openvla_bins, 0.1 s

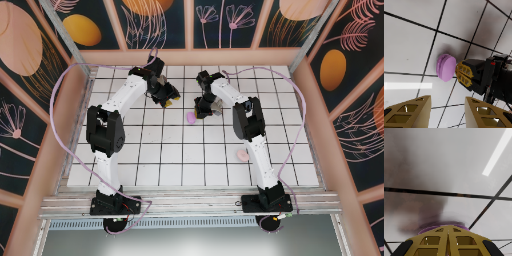R 29 -56 1091, -35 59 73, 23 81 -54, 0. L -83 -123 988, 49 27 83, 80 -52 -30, 27. Camera 953, 0 -48 -88

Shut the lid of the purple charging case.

128 130 130 128 128 128 0 128 128 128 128 128 128 72
